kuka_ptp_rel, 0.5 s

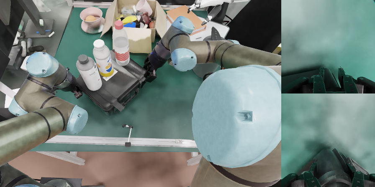R joints 94 -68 105 -122 -63 -89, 527 -9 89, -13 45 -88, -99 -7 11, 60. L joints 67 -91 139 -152 -82 26, 450 297 84, 28 4 -96, 71 67 24, 30. Camera 71 -8 771, 47 1 -88, 3 -100 0

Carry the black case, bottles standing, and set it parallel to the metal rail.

R: PTP_REL {A1 -0.40, A2 -2.47, A3 4.61, A4 -4.86, A5 0.52, A6 5.94}
R: GRIP(59.6)
L: PTP_REL {A1 2.45, A2 2.35, A3 -1.98, A4 -1.30, A5 -2.05, A6 7.54}
L: GRIP(29.5)
